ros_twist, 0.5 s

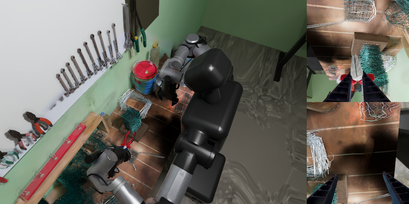R 249 -105 219, 1 -7 -100, -100 3 -1, 78. L 316 303 254, 10 -49 -87, 99 15 3, 18. Camera 41 475 1211, 25 -46 -85, -88 -48 0

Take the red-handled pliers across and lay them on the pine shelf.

right_twist: {linear: {x: -0.001, y: 0.001, z: 0.000}, angular: {x: 0.00, y: 0.00, z: 0.00}}
right_gripper: {position: 0.078}
left_twist: {linear: {x: 0.228, y: 0.023, z: 0.080}, angular: {x: 0.05, y: -0.19, z: 0.20}}
left_gripper: {position: 0.000}
